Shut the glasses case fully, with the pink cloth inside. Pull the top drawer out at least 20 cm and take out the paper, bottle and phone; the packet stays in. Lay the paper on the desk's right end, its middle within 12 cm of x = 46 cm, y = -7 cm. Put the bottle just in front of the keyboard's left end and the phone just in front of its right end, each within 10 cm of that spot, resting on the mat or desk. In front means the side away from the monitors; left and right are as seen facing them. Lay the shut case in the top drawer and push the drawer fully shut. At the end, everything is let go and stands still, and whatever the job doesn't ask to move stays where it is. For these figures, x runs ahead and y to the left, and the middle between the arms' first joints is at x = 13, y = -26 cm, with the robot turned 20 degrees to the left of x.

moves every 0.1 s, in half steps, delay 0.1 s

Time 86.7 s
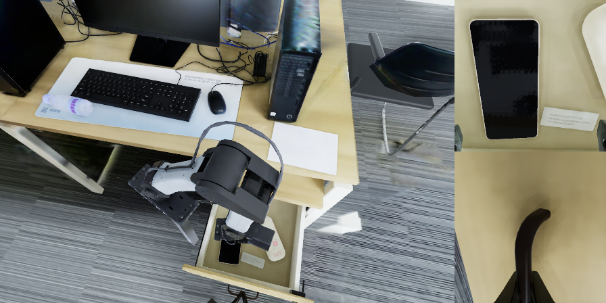C560 R511726248521553582512415552009 L508718292505599509599496489097

hold
L485516499501502504500
L473532498501502506500
L462546496502504508500
L462548494502502508500
L480550494
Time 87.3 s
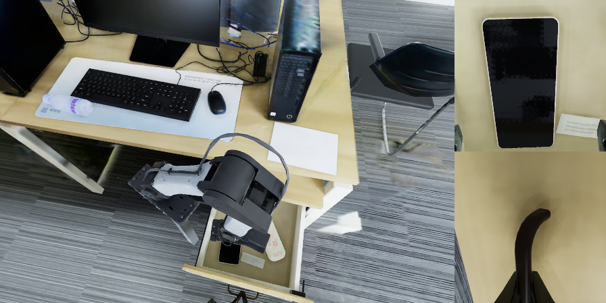C560 R511726248521553582512415552009 L502725292500599511599501486097

L497552495
L509552496
L513548495495500495500
L509532496
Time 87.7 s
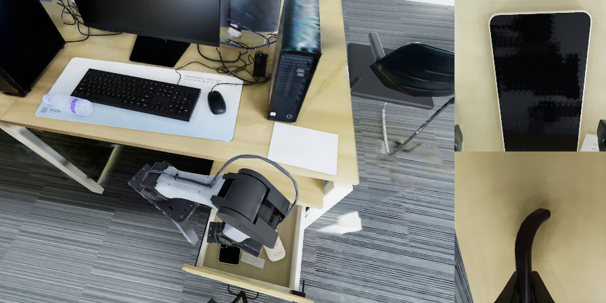C560 R511726248521553582512415552009 L500733292499599512599502486097

L507526494
L509522494
L505522497
L502522500
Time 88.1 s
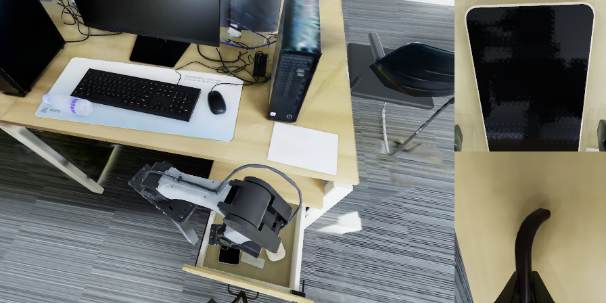C560 R511726248521553582512415552009 L502738291501599511599500486097

L500518500
L500516500
L500516500
L500516500
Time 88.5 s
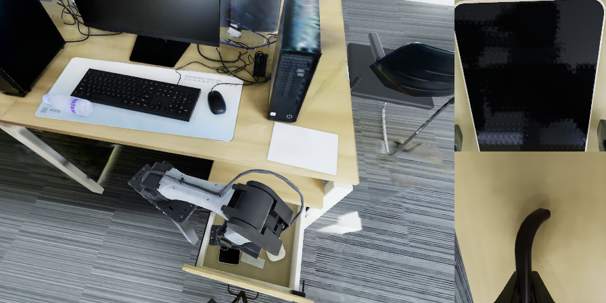C560 R511726248521553582512415552009 L502740291502599510599500486097

L500512500
L497510503
L497510503
L495510503
L495510503
L495510503
L495510503
L495510503
L495510503
L495510503
L495510503
L495510503
L495510503
L495510503498500502460
L495510503498500502460
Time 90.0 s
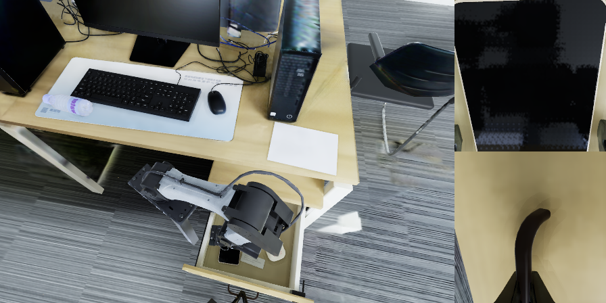C560 R511726248521553582512415552009 L502740291501599511599500486080

L497504503498500502460
L498504502498500502460
L497504503498500502460
L497504503498500502460
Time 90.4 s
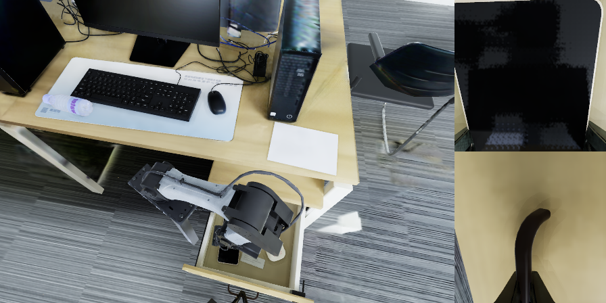C560 R511726248521553582512415552009 L502740291501599511599500486075

L495504503
L496504501
L496504501
L498504500
L497504503
L496504501
L496504501
L496504501
L496504501
L496504501
L496504501
L496504501
L496504501
L498496500
L502488500
L502472498
L503458497
L505426493
L508398490
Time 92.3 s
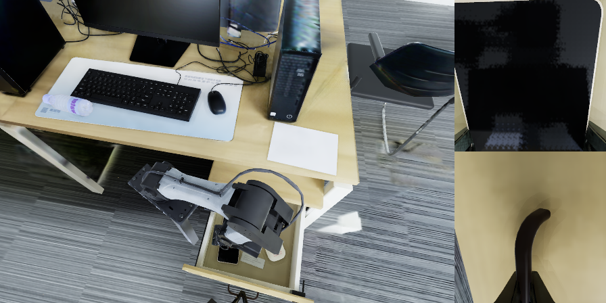C560 R511726248521553582512415552009 L502737292501599511599501487075

L515376494
L518370500
L519366512
L513366522502502508490
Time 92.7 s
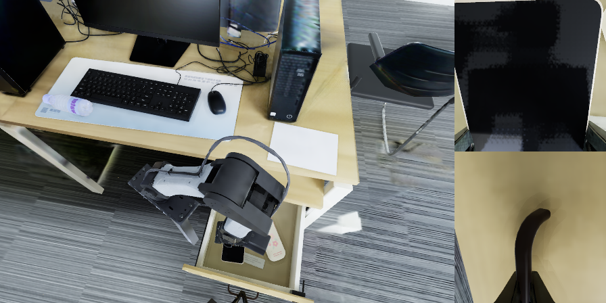C560 R511726248521553582512415552009 L507718291504599509599497488075

L510364526502504510490
L506364525503504512490
L498404517503506512490
L490444509502506510490
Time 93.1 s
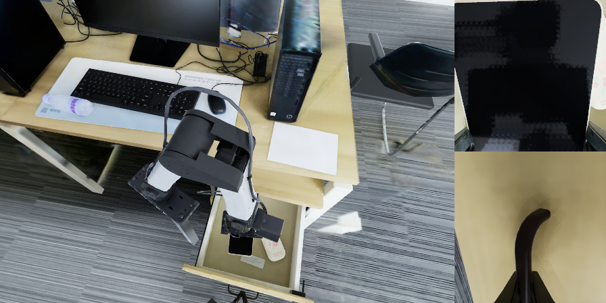C560 R511726248521553582512415552009 L512699294505599509599496489075

L480476504502506510490
L482486502502504508490
L492486500
L497486497
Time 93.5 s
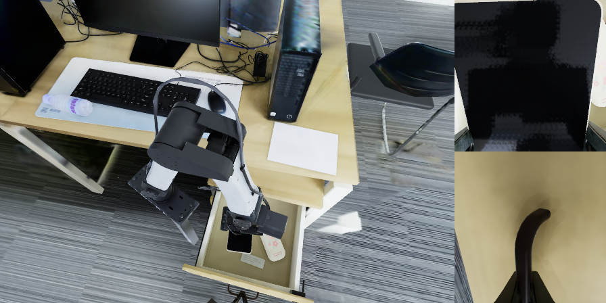C560 R511726248521553582512415552009 L510698295500599511599502487075

L501486496
L505488495
L505492495
L502496498
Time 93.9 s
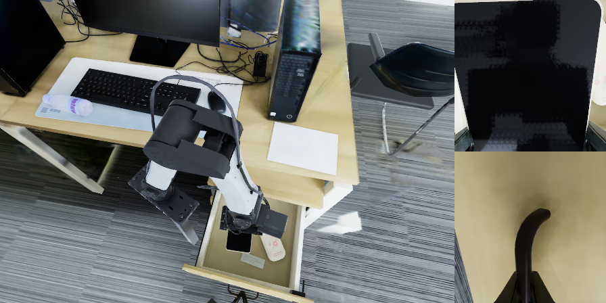C560 R511726248521553582512415552009 L510696295500599511599501487075

hold
hold
hold
hold
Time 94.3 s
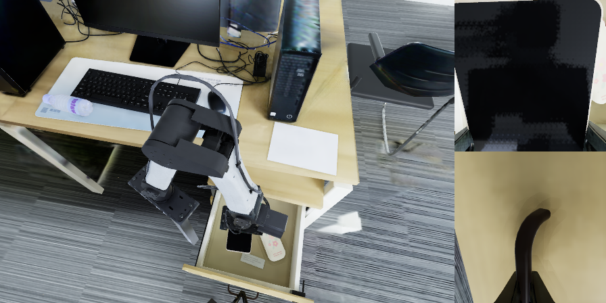C560 R511726248521553582512415552009 L510696295500599510599501487075

hold
L500474510500492500490
L499446523500484500490
L497422533500478500490
L496438530500480502490
L491440531501478506490
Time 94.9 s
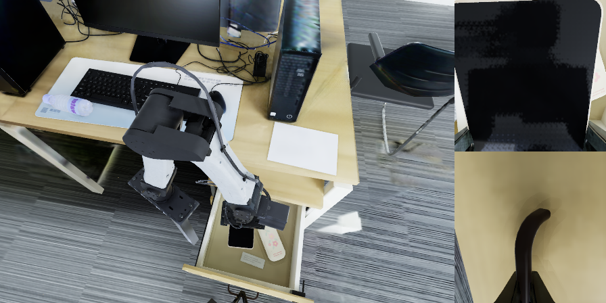C560 R511726248521553582512415552009 L511686298503600509600498493075

L487438532502476508490
L486424538501472506490
L493436530501478504490
L491438533501476506490
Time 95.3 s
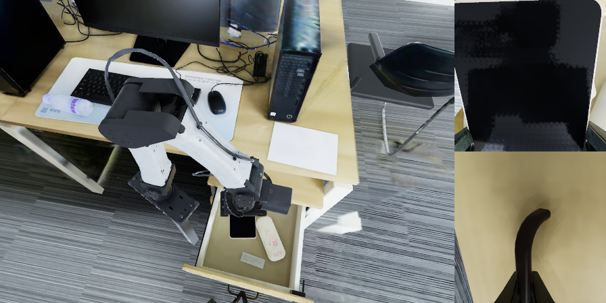C560 R511726248521553582512415552009 L510676303502600509600498504075

L486438538502474508490
L486430546501470506490
R508498525 L486428556501466504490
R513498548 L484434565501464504490
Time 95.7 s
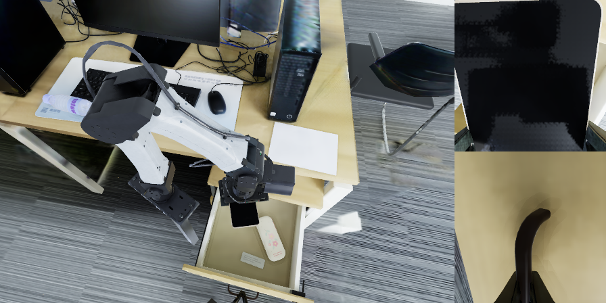C560 R511726248521553582512415552009 L509666309500600509599499516075

R511498559 L480448564501466506490
R513498573 L477460569501466506490
R513498575 L478468575501466506490
R513498573 L480472576501468504490
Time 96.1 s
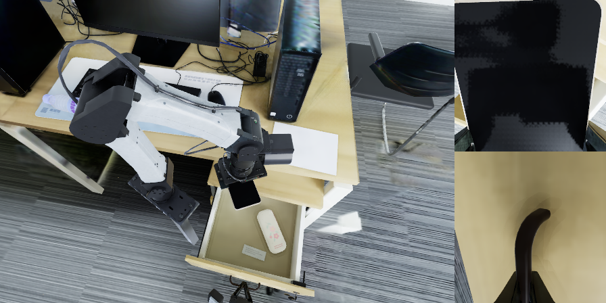C560 R513726257521553582512415552009 L506660321496600509593501536075

R513498575 L479476579500468502490
R513498577 L477478579500470500490
R511498575 L477480577500472500490
R511498575 L472482576502472500490
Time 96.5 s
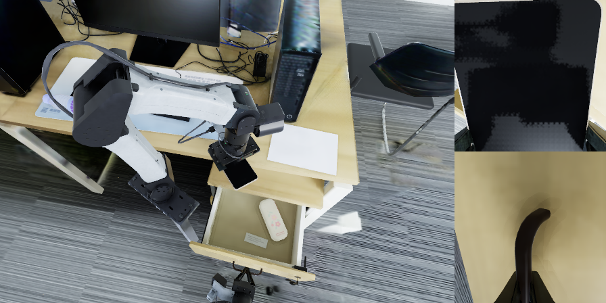C560 R516726268521553582512415552009 L501657333493600507584502554075

R511498577 L468486575502472500490
R511498575 L464488574502472500490
R510498578 L457490571502470500490
R510498580 L452490570502470498490
